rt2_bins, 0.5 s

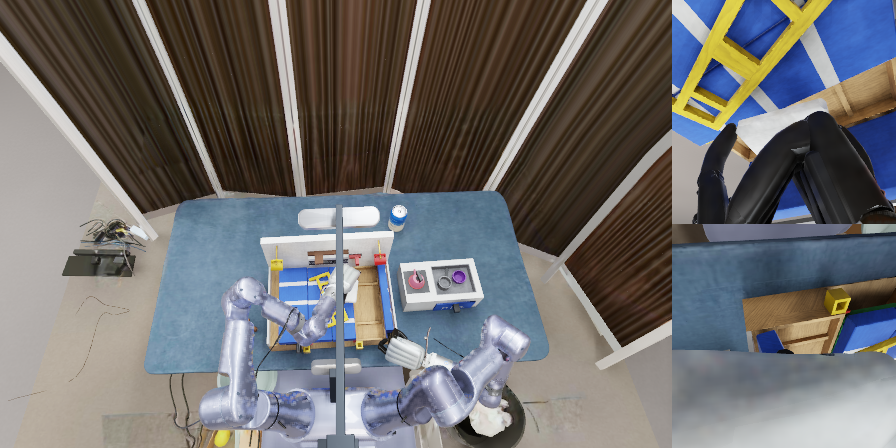R 214 -176 138, 49 23 -84, -3 97 25, 18, tips -16 96 117, -32 113 143, -31 77 88, -46 80 76, -61 81 63. L 380 -51 146, -18 -33 -93, 87 -50 1, 85, tips 26 75 133, 41 148 141, 32 81 73, 48 82 65, 64 82 55. Camera -92 9 1389, 51 -2 -86, -3 -100 0

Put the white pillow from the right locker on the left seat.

0 127 147 125 128 128 128 255 128 128 128 128 128 128 128 128 128 128 128 128 128 128 128 119 175 133 128 128 128 160 128 128 128 128 128 128 128 128 128 128 128 128 128 128 128
